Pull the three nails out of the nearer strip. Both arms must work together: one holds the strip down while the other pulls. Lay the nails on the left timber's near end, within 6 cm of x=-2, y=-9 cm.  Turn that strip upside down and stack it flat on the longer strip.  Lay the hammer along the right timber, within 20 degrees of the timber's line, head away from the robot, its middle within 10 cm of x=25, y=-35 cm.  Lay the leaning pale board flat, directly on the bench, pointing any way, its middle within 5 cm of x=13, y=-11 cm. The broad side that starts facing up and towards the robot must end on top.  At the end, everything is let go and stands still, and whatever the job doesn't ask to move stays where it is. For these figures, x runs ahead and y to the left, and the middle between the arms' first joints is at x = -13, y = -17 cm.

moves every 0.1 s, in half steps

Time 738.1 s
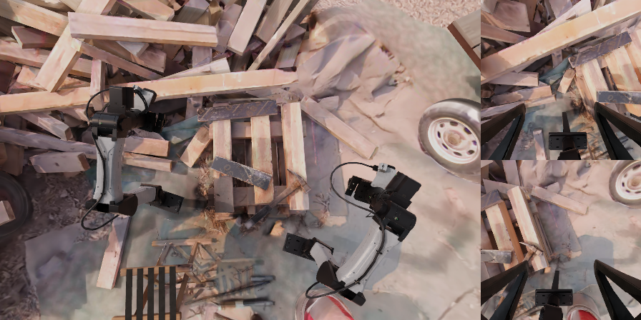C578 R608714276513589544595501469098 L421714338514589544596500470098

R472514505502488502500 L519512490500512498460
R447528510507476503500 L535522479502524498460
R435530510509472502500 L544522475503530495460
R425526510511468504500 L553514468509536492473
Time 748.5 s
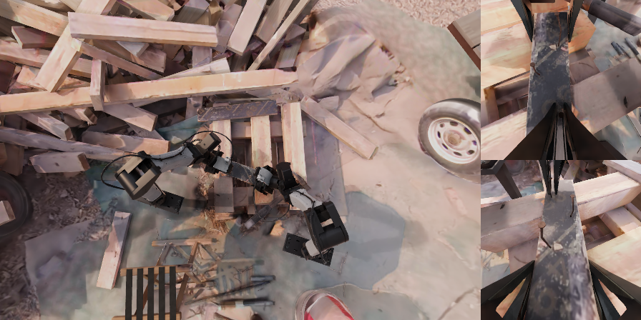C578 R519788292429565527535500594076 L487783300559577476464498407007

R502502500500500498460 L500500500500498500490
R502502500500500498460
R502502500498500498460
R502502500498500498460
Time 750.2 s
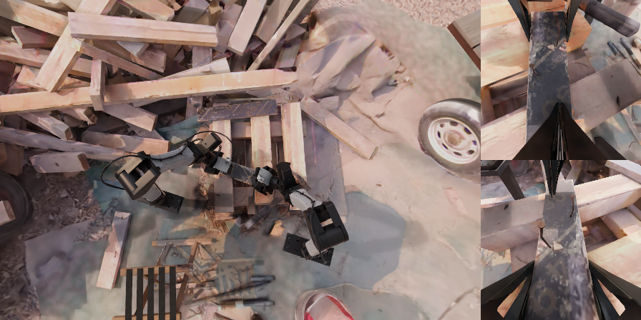C578 R519788291427564525533501594075 L486782299556579473463495407003

R543574468477514474490 L529416523506496491498
R545576469476516472490 L525408514511498492498
R545576469477516474490 L515406503513498495498
R545574469477516474490 L508438478516496511498
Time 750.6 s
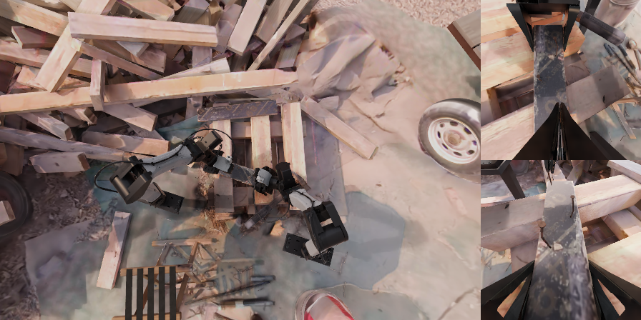C578 R518788291427564525532500595075 L486773297552581473463494407003

R543572470477516474490 L509466460521496525498
R543572470477516474490 L507482450523492534498
R545574469477516474490 L506486454527488536498
R545574469477516474490 L507484460529486535498
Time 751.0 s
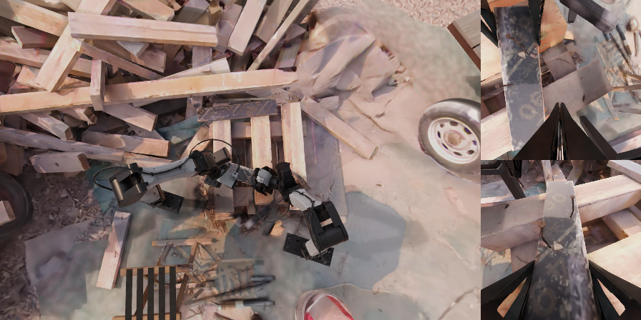C578 R518788291427564525532500595075 L484775284532592477459492409003

R543572470477516474490 L509484460531484535498
R543572470477516474490 L511488461531484535498
R543572470477516474490 L510496457529482537498
R545574469477516474490 L509504462529482537498
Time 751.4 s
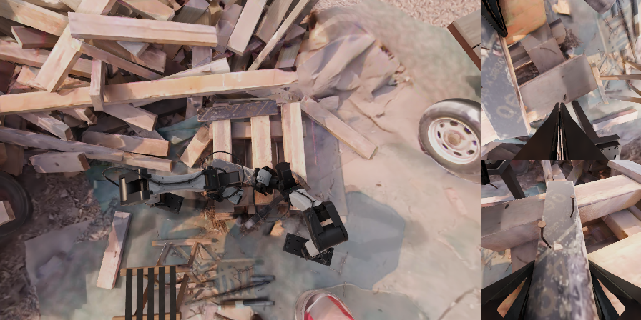C578 R518788291427564525532500595075 L483775274511599487460493409003

R545572469477516474490 L514506465529482533498
R543572470477516474490 L516518477528484531498
R543572470477516474490 L515528485526486532498
R545574469477516474490 L516542499527488534498
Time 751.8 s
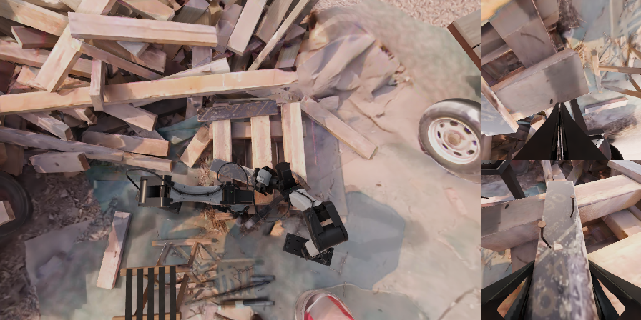C578 R518788291427564525532500595075 L482781266487599498463494407003

R545574469477516474490 L518552507527490534498
R543574470477516474490 L518532511522492518498
R543572470477516474490 L518508511515494503498
R543572470477516474490 L514496512512494498532
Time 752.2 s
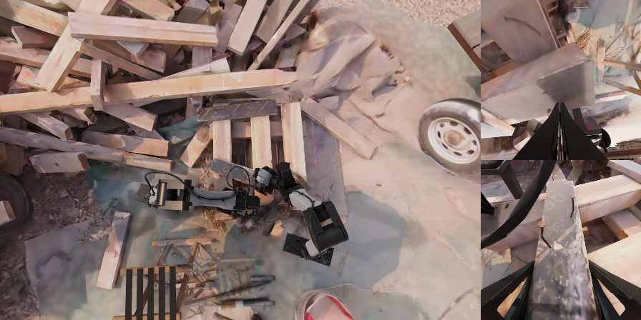C578 R518788291427564525532500595075 L482788265471596505466495406009

R545574469477516474490 L514496512510496498532
R545574469477516474490 L516494509507498497519
R543574470477516474490 L520492508507498495500
R543572470477516474490 L520490507507498495500
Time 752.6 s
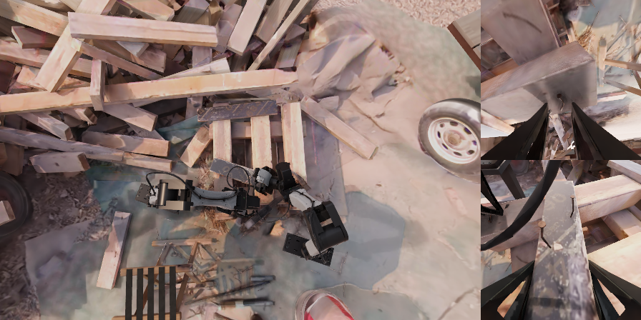C578 R518788291427564525532500595075 L481788266471595506467496406034

R543572470477516474490 L518490507507498495500
R545574469477516474490 L522460508501498482500
R545574469477516474490 L522430510496498466500
R543574470477516474490 L520428508496498466500
R543572470477516474490 L519428525491500463509
R545574469477516474490 L518444541489500461509
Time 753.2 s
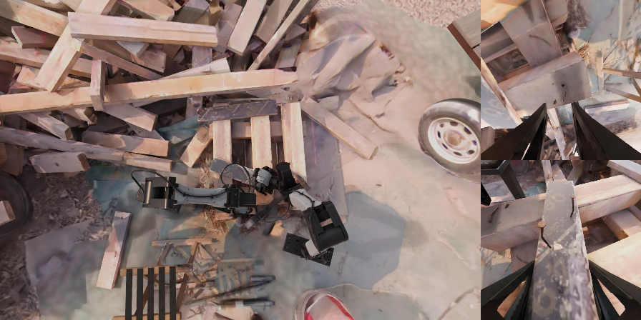C578 R518788291427564525532500595075 L485780268488599503467499406040

R545574469477516474490 L516458566486502460500
R543572470477516474490 L520466576486504456500
R543572470477516474490 L513476559488506470500
R543572470477516474490 L510482555489510472500
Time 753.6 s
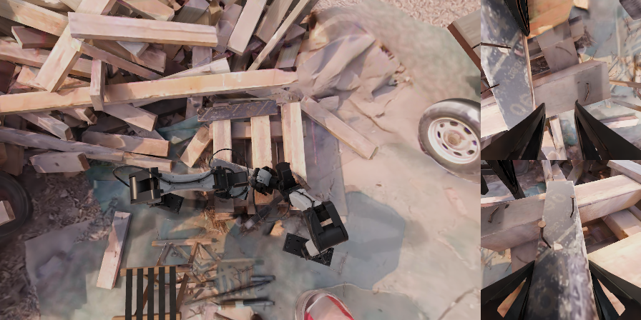C578 R518788291427564525532500595075 L488777279509600496469499405042

R545574469477516474490 L520482561485510466500
R545574469477516474490 L516480554488508470500
R543574470477516474490 L517476556488510468500
R543572470477516474490 L521476559487510462500
